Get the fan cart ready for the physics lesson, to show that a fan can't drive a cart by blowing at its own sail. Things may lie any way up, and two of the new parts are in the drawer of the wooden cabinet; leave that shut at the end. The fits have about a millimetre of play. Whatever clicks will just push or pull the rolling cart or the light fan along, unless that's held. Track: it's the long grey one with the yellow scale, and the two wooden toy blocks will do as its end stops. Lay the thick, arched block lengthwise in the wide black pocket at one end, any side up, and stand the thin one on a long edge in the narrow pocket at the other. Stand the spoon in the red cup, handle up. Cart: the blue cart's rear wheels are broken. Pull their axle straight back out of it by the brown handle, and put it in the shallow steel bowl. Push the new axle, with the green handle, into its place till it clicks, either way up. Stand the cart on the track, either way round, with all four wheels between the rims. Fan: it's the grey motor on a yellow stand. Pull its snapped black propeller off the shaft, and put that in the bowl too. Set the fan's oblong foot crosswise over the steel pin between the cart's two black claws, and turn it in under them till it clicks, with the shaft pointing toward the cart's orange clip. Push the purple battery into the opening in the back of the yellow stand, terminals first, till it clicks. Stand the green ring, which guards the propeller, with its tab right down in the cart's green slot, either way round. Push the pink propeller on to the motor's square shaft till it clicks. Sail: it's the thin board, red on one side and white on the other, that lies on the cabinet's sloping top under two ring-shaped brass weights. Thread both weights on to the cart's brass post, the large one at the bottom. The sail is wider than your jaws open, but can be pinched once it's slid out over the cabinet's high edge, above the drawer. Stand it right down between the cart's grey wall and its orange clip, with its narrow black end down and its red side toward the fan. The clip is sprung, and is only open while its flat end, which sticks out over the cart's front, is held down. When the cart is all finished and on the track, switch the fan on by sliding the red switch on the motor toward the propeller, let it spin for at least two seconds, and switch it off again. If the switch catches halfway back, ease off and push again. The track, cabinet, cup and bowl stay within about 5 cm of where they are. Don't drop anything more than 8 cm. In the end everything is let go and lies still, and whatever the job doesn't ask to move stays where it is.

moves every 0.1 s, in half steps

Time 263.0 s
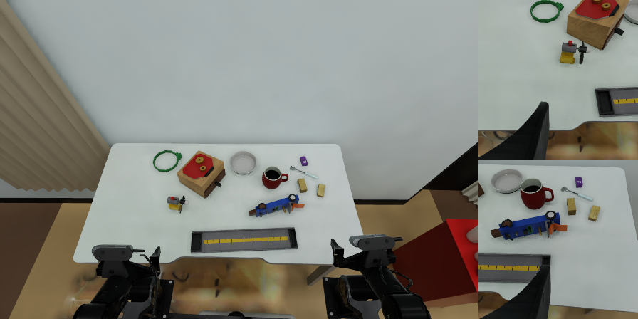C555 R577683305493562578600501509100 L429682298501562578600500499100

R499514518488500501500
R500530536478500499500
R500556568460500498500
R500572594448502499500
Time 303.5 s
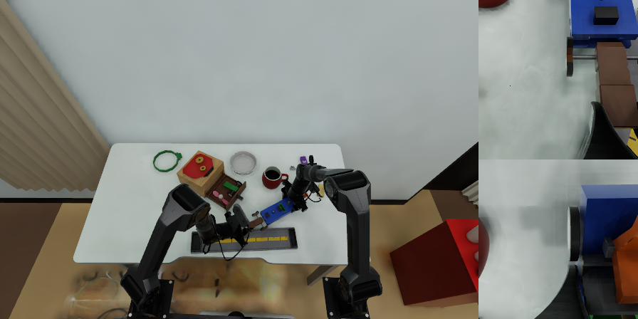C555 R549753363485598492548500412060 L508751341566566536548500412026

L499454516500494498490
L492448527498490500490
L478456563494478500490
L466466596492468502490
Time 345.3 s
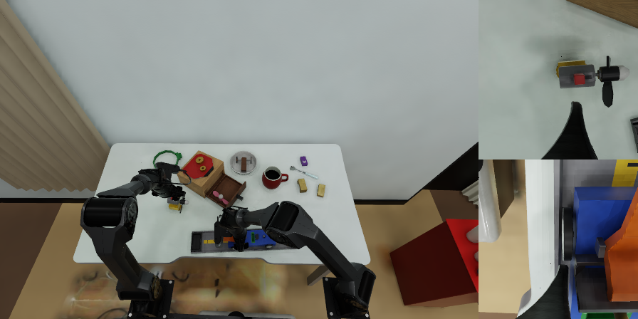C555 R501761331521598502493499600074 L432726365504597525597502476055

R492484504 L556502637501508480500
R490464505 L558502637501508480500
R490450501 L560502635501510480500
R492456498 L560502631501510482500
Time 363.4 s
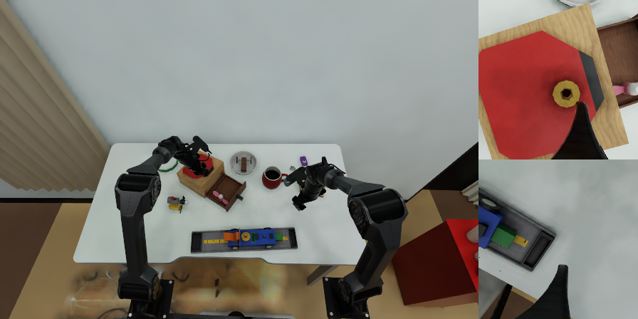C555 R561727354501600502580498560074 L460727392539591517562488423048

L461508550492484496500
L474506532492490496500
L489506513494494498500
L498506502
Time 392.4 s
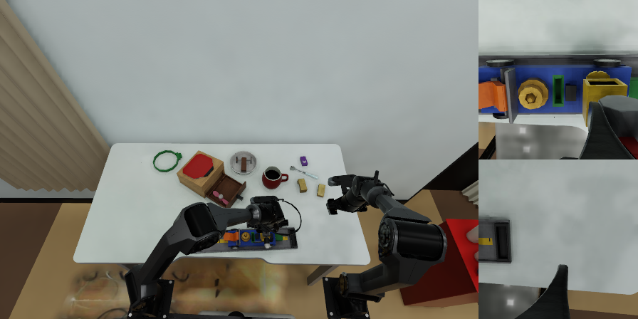C555 R589720342500599510599499510074 L522739334499599517600501503028

L498514498
L498516496
L498518496
L496522496
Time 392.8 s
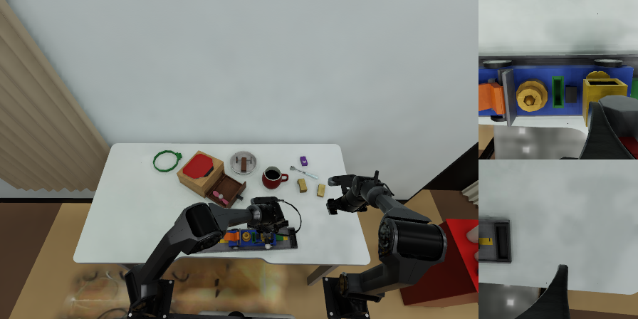C555 R589720342500599510599499510074 L522740334500599517600500503028

L494522496
L494516498
L492510498
L492508498
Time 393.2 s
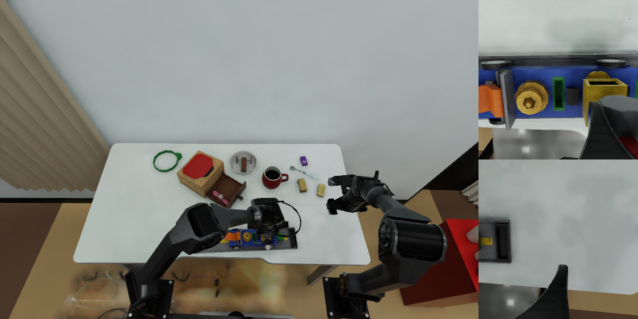C555 R589720342500599510599499510074 L522742334500599517600500503028

L492508498
L492508498
L492506498
L492506498
L492506498
L492506498
L492506498
L492506498
L492506498
L494506498
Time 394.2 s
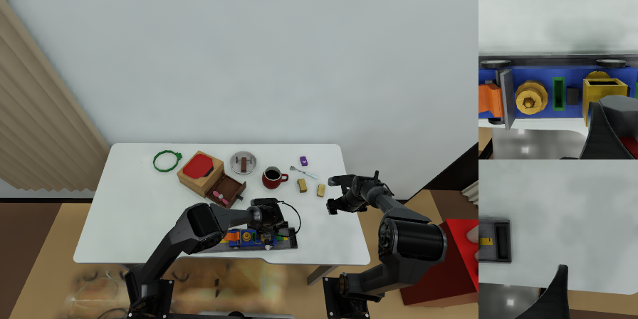C555 R589720342500599510599499510074 L522742334500599517600500503028

L494506498
L494506498
L496506498
L496506498
L496506498
L496506498
L496506498
L496506498
L496504498
L496504498
L498504500500508502490
L498504500500516502490
L502504500500530502490
L504506500500542502490
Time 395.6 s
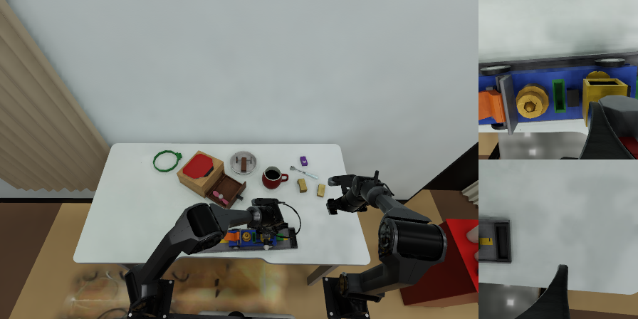C555 R589720342500599510599499510074 L522742334500598517600500497028

L504506500500548500490
L504506500500550500490
L504506500500550500490
L504504500500550500490
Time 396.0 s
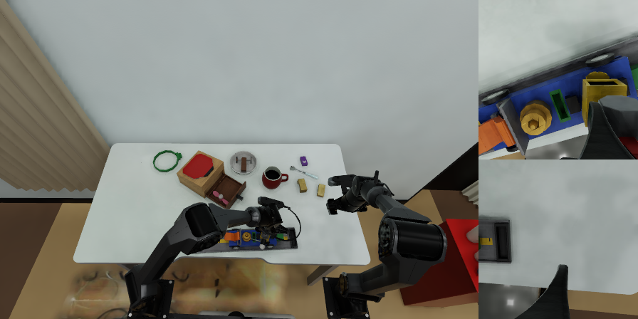C555 R589720342500599510599499510074 L524742334506598517594501466028

L502506500498548500490
L500506500498548502490
L500506498498548502490
L498506498500550502490
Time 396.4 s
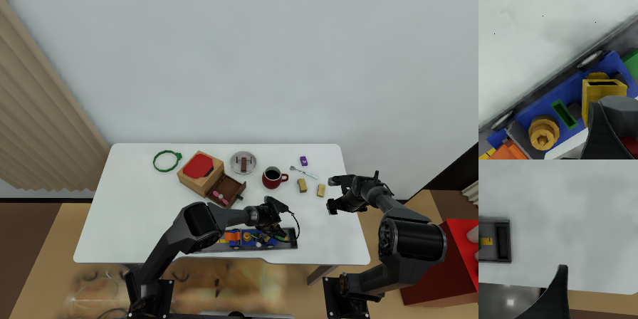C555 R589720342500599510599499510074 L525742333510598515581501442028

L498504498498550500490
L498504498498550502490
L498506498498548502490
L498504498500548502490
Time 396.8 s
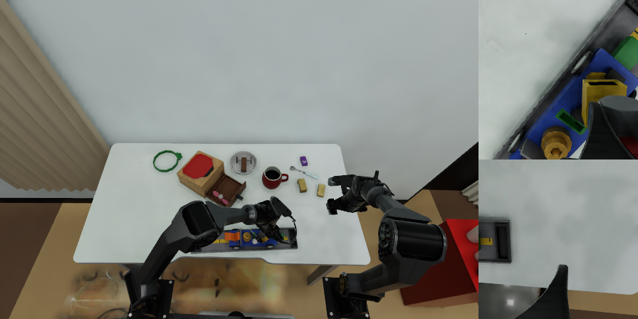C555 R589720342500599510599499510074 L525742333513598512562501422028

L496504496500548502490
L496504496500550502490
L496506498498550502490
L496506498498550502490
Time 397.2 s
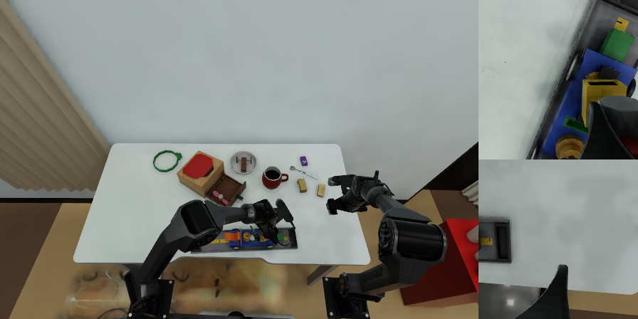C555 R589720342500599510599499510074 L525742332516598509541502409028

L496504496498548502490
L496506496498550502490
L494506496498548502490
L494506496498546502490
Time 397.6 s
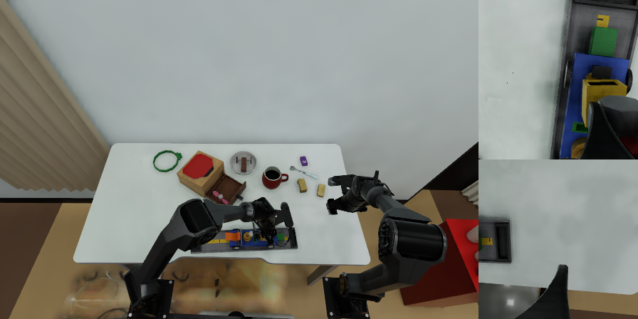C555 R589720342500599510599499510074 L526742331518598505516502401028

L494506496498538502490
L494506498498532504490
L494506498498518504490
L494504500498508502490
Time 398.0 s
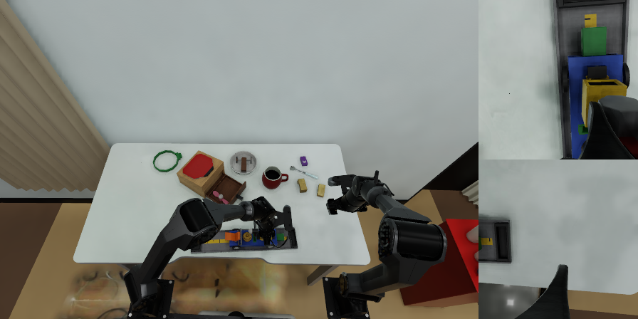C555 R589720342500599510599499510074 L526742331518598502498502400028

L496502502498496502490
L496500504496488502490
L494502504496488502490
L496502504498492500490
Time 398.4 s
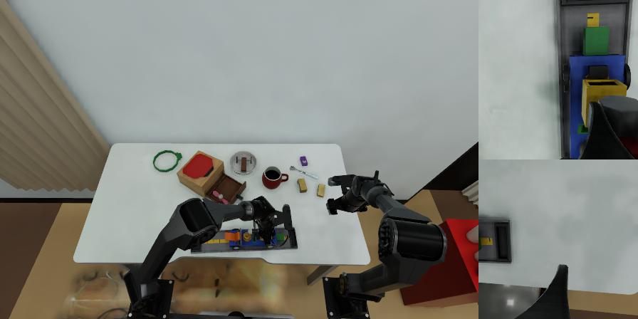C555 R589720342500599510599499510074 L526742331518598502502502400028

L496502502
L496502502
L496502502
L496502502
L496502502
L496502502
L496502502
L496502502
L496502500
hold
L502494502500498500518
L506488504500498498518
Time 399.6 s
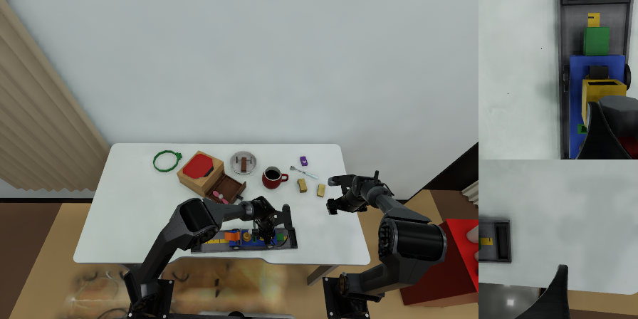C555 R589720342500599510599499510074 L525742331518598502502501400037

L506488504500498498514
L508484506
R484504497496512504500 L508472506
R468506494492522508500 L506458506
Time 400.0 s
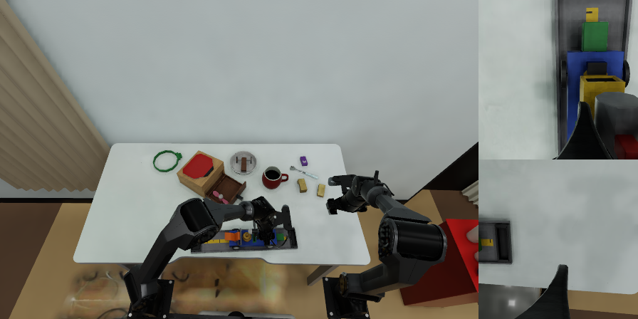C555 R588720342499599510600500507074 L524743330516599501503500400044

R437514486483546515470 L498432504
R413520479475562522470 L490410505504500494500
R400524478471574524483 L464394500504500494500
R397522478471576526500 L440390496
